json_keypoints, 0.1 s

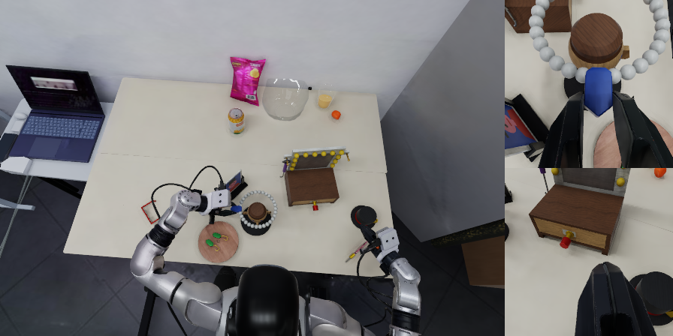R 244 -297 173, 80 43 -42, 47 -88 0, 0. L 275 108 170, 8 -77 -63, -99 -11 2, 20. Camera 56 42 1001, 40 2 -92, 7 -100 1
{"right": {"points": [148.0, -348.9, 224.4, 238.9, -288.7, 173.4, 248.4, -306.3, 173.4]}, "left": {"points": [265.5, 200.7, 245.4, 254.7, 105.8, 170.1, 294.3, 110.2, 169.4]}}

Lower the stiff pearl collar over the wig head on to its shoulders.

{"right": {"points": [147.8, -348.8, 224.6, 238.9, -288.8, 173.6, 248.3, -306.4, 173.7]}, "left": {"points": [265.9, 202.0, 221.0, 265.2, 108.6, 144.9, 285.0, 110.9, 144.5]}}
